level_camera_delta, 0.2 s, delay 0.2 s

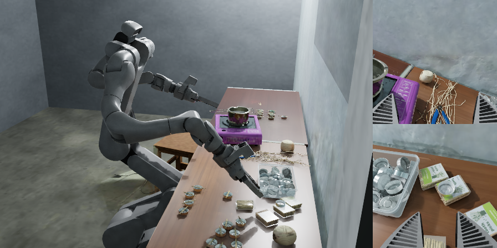R 287 783 1366, 66 75 3, 6 0 -100, 52. L 162 621 1994, 92 34 -18, -7 -32 -94, 119. Base. Camera 866, 0 34 94, 100 0 0

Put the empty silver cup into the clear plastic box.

R524497491501500499501 B500500500
